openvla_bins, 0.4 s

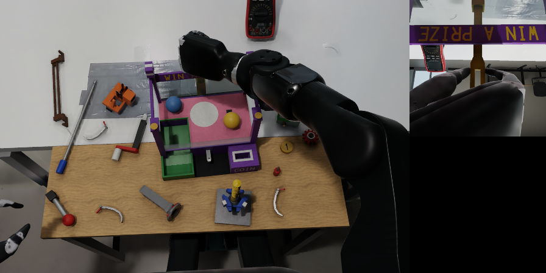R -12 -182 812, -6 -46 89, -100 10 -1, 21, tips -6 89 168, -6 136 176, -16 97 119, -34 98 119, -51 98 109. L -319 140 668, 65 -24 72, -31 -95 -4, 30, tips -14 93 170, -15 147 177, 1 103 122, 22 107 121, 38 110 118. Camera 872, -3 -40 -92

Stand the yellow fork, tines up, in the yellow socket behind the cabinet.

127 132 134 128 128 128 0 128 128 128 128 128 128 128 128 128 128 128 128 128 128 128 128 128 128 128 128 128 90 128 128 128 128 128 128 128 128 128 128 128 128 128 128 128
